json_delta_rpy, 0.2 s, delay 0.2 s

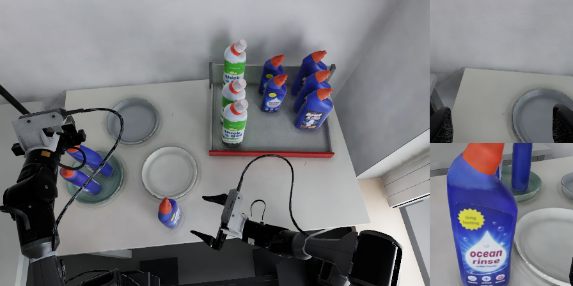R 158 37 137, 37 89 -28, 92 -39 -2, 93. L 355 353 346, 87 14 -47, 16 -99 0, 65. Camera 18 12 974, 39 -3 -92, -8 -100 0

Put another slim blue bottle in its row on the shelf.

{"right": {"position": {"x": -3.5, "y": 4.0, "z": -1.1}, "rotation": {"roll": 0.3, "pitch": -0.6, "yaw": 0.7}, "grip": 1.00}, "left": {"grip": 0.71}}
